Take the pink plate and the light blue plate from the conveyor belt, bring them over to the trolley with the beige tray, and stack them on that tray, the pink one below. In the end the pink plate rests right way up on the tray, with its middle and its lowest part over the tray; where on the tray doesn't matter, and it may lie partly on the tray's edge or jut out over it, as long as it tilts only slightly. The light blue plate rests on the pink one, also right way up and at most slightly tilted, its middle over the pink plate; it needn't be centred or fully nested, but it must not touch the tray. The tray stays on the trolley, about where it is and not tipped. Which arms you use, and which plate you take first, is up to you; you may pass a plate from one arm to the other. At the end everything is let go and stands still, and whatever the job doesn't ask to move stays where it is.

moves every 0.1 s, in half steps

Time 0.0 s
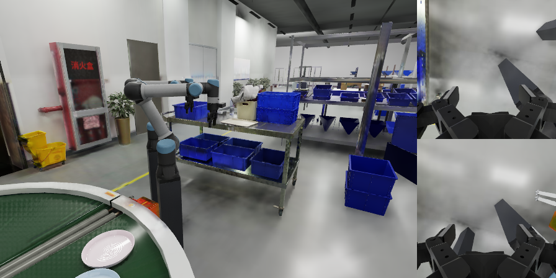C517 R506586611498600499466498406085 L455588752497600502464501407085

R507500488 L503498503503500499493
R512500474 L504498506503502499493
R526500441496498500492 L510494512508504496486
R537502411495498502492 L517492519510506495486
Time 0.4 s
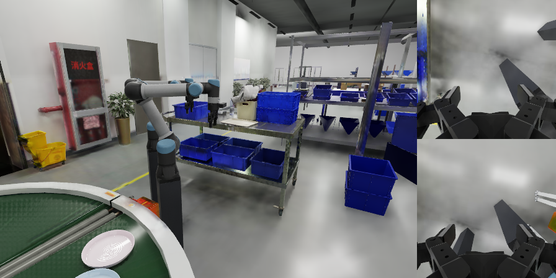C517 R507586608498600499467498406085 L456588752498600503463502407080

R546502368490496503488 L526490529515510493482
R554504335490496505488 L531486537521512490485
R550504305488494504491 L540482547524516487482
R542504287488494504492 L548480556529518485485
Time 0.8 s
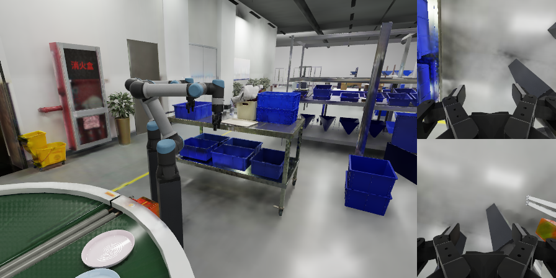C517 R514586590497600494468494405073 L459586756502599511459511409065

R525506275487494506492 L555476565535522481482
R510506269485494505492 L562472574538524478486
R489508268485494505492 L567470578541526477482
R474508269485494505492 L570468583541528475485
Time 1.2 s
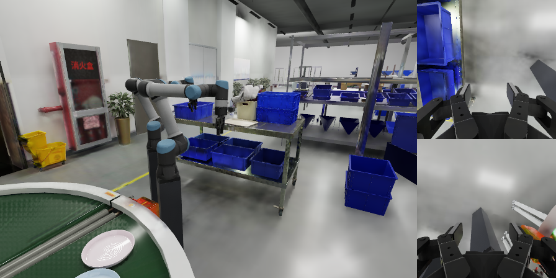C517 R516587562496599489471488405065 L467582765513596525453528416051

R454510272487496506491 L572468584542528473482
R437514277487496506492 L571468586542528473485
R415516284488496504492 L571470586543528471485
R401518289488494504492 L569470585541528470488
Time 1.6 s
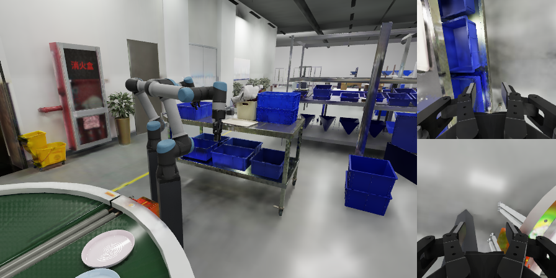C517 R510587535495598483473482405057 L476578775529588538448548429036

R384522300488494504492 L566472582538526471492
R370522308487494506492 L561474578536524473500
R355524319485494505492 L554476569530520475500
R343524330485494505492 L547480562527518478500
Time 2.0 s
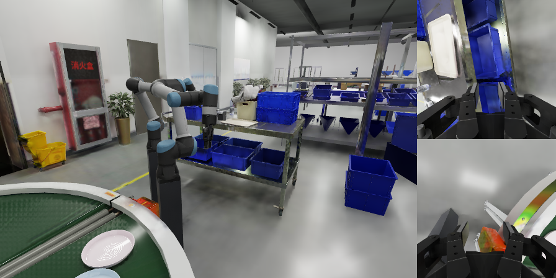C517 R496590511494597477476476406049 L484574784544577547448564443030

R329526344486494503492 L538484552524516481500
R319528355486494503492 L533488544519514483500
R309530370488494504492 L524494534515510488500
R300530382488494504492 L518496526512508491500
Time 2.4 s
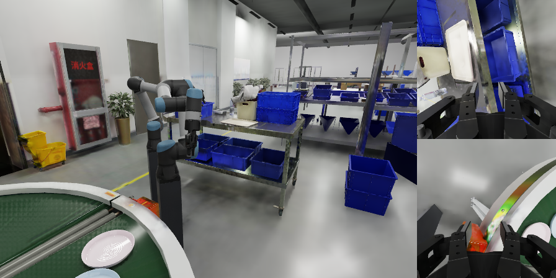C517 R475592492493595471478470407041 L488571789552569550451572452030

R294532399488494504492 L511502517508504495500
R288534411486494503492 L505504510
R283536429486496503492 L502506507
R278536442486496503492 L499506504
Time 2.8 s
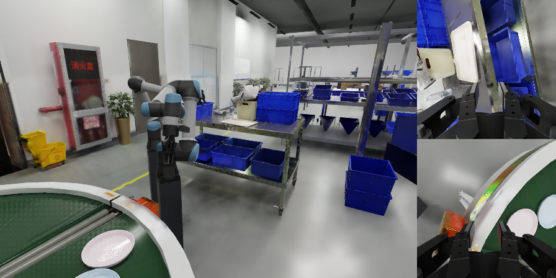C517 R450596480493594465481465408033 L490571791555567551452575454030

R277536458486496503493 L499508504
R276536471487494501493 L497508503
R292534486489494502500 L497508503
R310532494489494502500 L497506501
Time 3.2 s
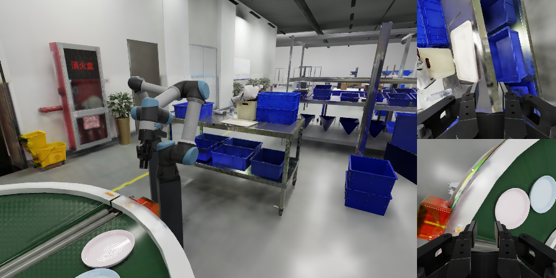C517 R423600475493591460483459410026 L490571791554567551451575454030

R350528502491496501500
R383524504494498500500
R425518507
R456514505
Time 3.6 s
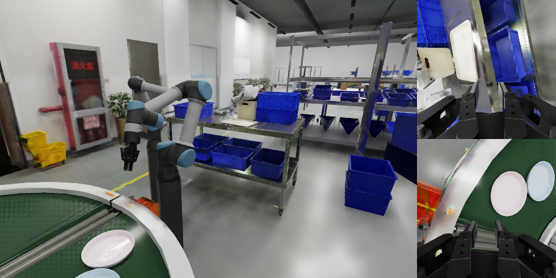C517 R408602475493590457485456411026 L489572791554567551451575454030

R477512504
R490510503
R497508503
R499508502
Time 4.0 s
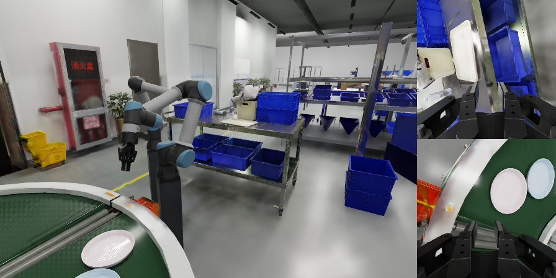C517 R406602476493590456485456412026 L489572791554567551451574454030

R501506503
R501506503
hold
hold
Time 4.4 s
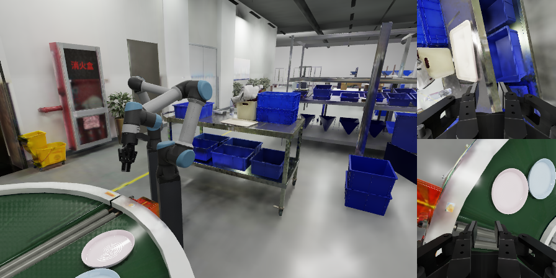C517 R406603476493590457484456411026 L489572791554567551451574454030

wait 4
R500506494
R500514487499498502500
R497538473499494502500
R497558463499492502500
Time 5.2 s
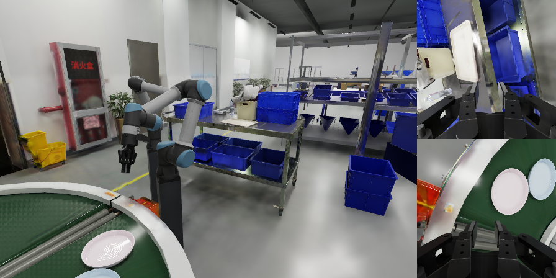C517 R406605475493590457485456411026 L489572791554567551451574454030

R495588445499490502500
R496612430499488502500
R494632417499486502500
R494644411500484500500
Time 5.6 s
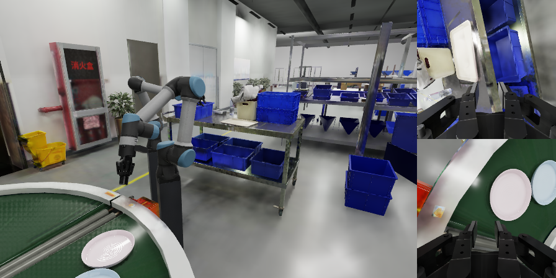C517 R405617467495590456490456411026 L489572791554567551451574454030

R495650409500482500500
R496650407500482500500
R497638416499484502500
R497624422499486502500
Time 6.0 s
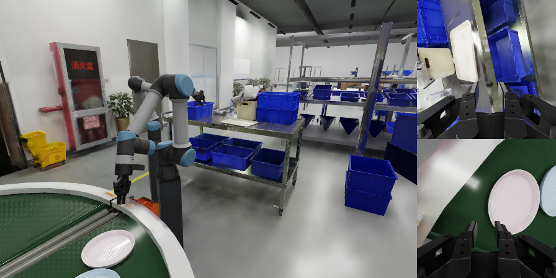C517 R404635456498590456496456410026 L489572791554567551451574454030

R497596439499488502500
R496574452499492502500
R499546468500494500500
R499528478
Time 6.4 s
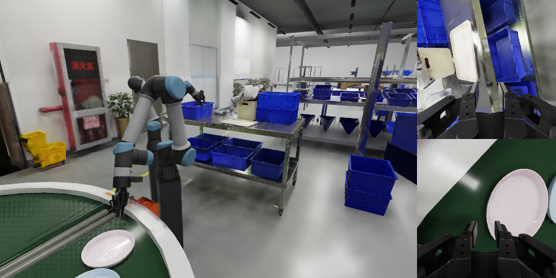C517 R404645450499590456500456410026 L489572791554567551451574454030

R500514487
R499506491
R500500496
R500498496
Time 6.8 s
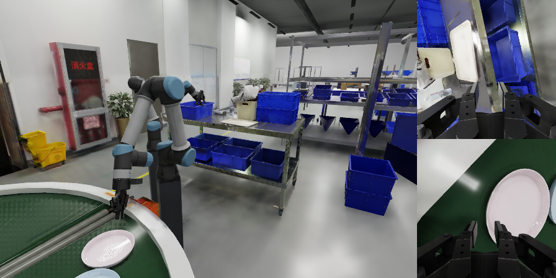C517 R403646449499590456500456410026 L489572791554567551451574454030

R500498496
hold
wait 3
R501506498
R501512496
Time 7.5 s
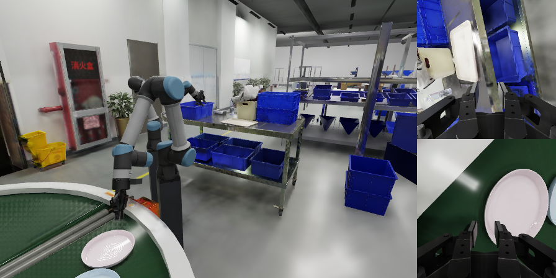C517 R403646448499590456500456410026 L489572791554567551451574454030

R502526490
R502536484500502500500
R502548477
R501556473498504499500
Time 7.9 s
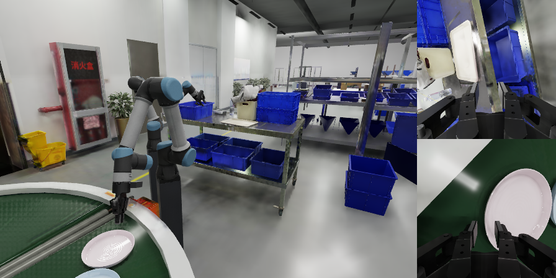C517 R404650447499590456500456410026 L489572791554567551451575454030

R501552475
R499548478
R499536485
R500526489
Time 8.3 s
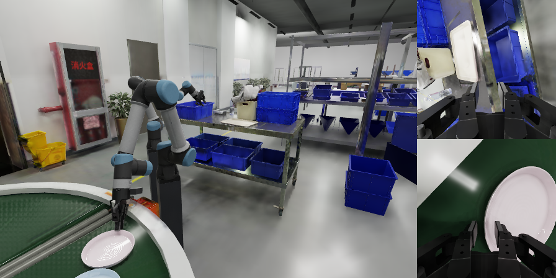C517 R404655444499589455499455411026 L489572791554567551451575454030

R498516493
R500510496
R499506497500502500474
R498502499500502500474
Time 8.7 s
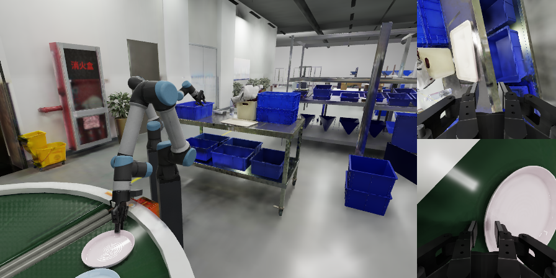C517 R404657443499589455499455411026 L489572791554567551451575454030

R498502499502502501474
R499500502
R499500502502500501489
R501502503500500500495
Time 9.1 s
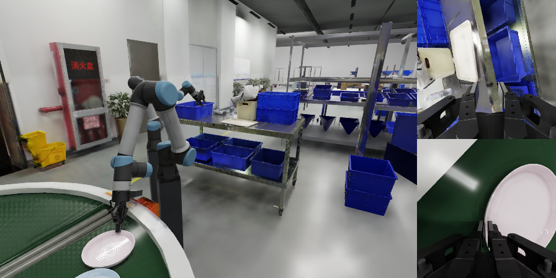C517 R404657443499589455499455411005 L489572791554567551451575454030

R501502503500500500495
R501502503500500500495
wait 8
R499498502
R500494500
R500478500
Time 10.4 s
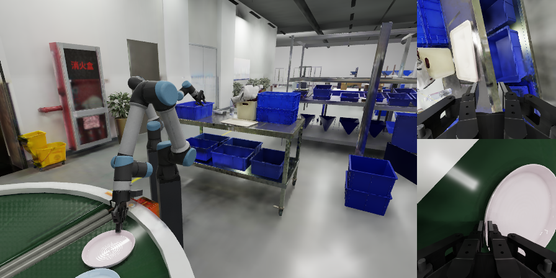C517 R404657443499589455499455411005 L489572791554567551451575454030

R500462500498500499495
R498434499496500500495
R499412497492500499495
R497398497489500500495
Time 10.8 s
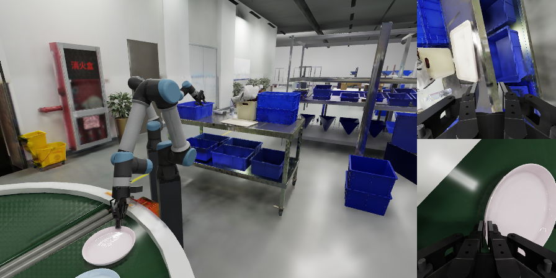C517 R404652444499589454498454411005 L489572791554567551451575454030

R498394495489502500495
R497406497491502501495
R498422495492502499495
R496444494494500500495
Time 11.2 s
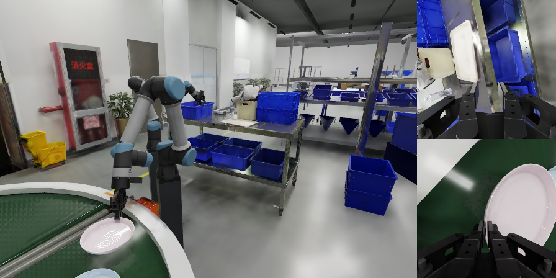C517 R404641444499588452498452412005 L489572791554567551451575454030

R496462494
R496474494
R496482494
R496486494
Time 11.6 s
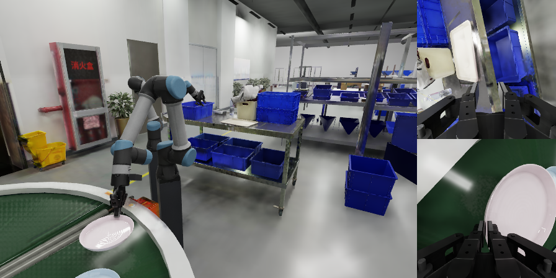C517 R404639444499587451498451413005 L489572791554567551451575454030

R496488494
R497492497
R499496497
hold
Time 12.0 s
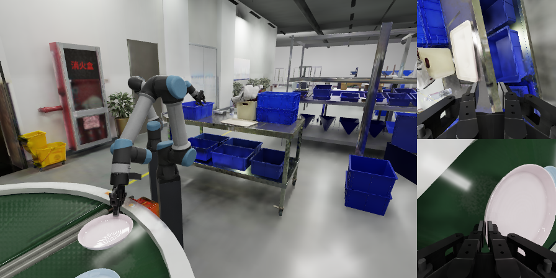C517 R404637443499587450498450413005 L489572791554567551451575454030

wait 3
R514500503500498500496 L503500492497504501500
R526496503500494500496 L506500485497508501500
R559490509500484500496 L510500467497516503500
R590484512500474500496 L516500450497524503500
